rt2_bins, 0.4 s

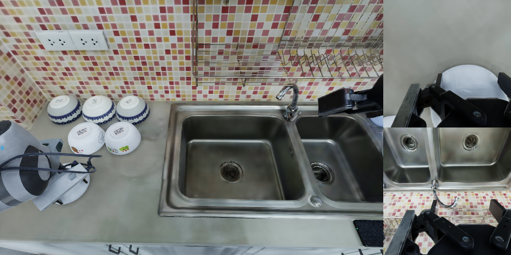R 351 -307 392, 49 -1 -87, 1 100 0, 88. L 315 395 26, 0 -2 -100, -78 62 -1, 88. Camera 73 -24 695, 62 3 -79, 3 -100 -2

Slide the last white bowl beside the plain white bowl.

0 128 128 128 128 128 128 1 154 166 128 129 128 117 0
